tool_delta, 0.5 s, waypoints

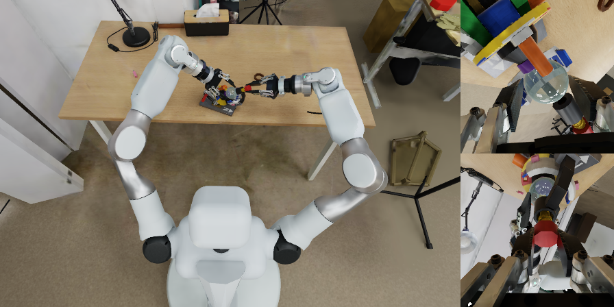R 77 732 691, -92 33 20, -5 40 -91, 25. L 10 785 718, 67 74 5, 55 -54 64, 50. Camera 877, 1 88 48, 100 -1 0

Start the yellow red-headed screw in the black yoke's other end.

R502501506500500500488 L500500500500500500487
